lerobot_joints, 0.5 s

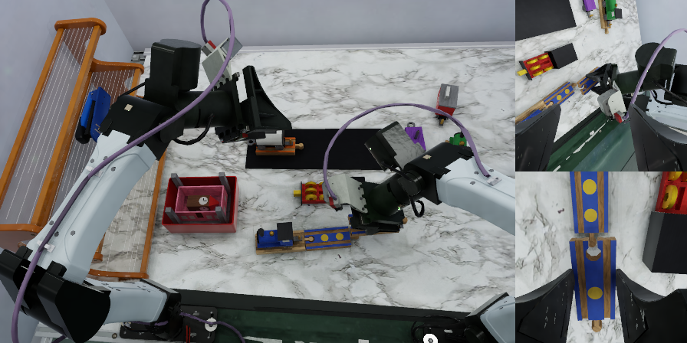R joints 36 82 55 -45 -24 -59, 207 -101 76, -4 50 -87, 99 14 3, 44. L joints -21 76 81 -42 32 -35, 284 82 293, 44 -73 -52, -24 -65 72, 70. Camera -128 5 865, 49 14 -86, 8 -99 -12
{"right_j1.pos": 35.6, "right_j2.pos": 82.1, "right_j3.pos": 54.7, "right_j4.pos": -44.9, "right_j5.pos": -23.9, "right_j6.pos": -59.3, "right_grip.pos": 51, "left_j1.pos": -21.0, "left_j2.pos": 75.9, "left_j3.pos": 80.5, "left_j4.pos": -42.2, "left_j5.pos": 32.4, "left_j6.pos": -34.8, "left_grip.pos": 83}

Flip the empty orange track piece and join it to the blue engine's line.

{"right_j1.pos": 35.1, "right_j2.pos": 82.2, "right_j3.pos": 53.0, "right_j4.pos": -44.1, "right_j5.pos": -24.0, "right_j6.pos": -59.2, "right_grip.pos": 0, "left_j1.pos": -21.0, "left_j2.pos": 75.9, "left_j3.pos": 80.5, "left_j4.pos": -42.2, "left_j5.pos": 32.4, "left_j6.pos": -34.8, "left_grip.pos": 83}
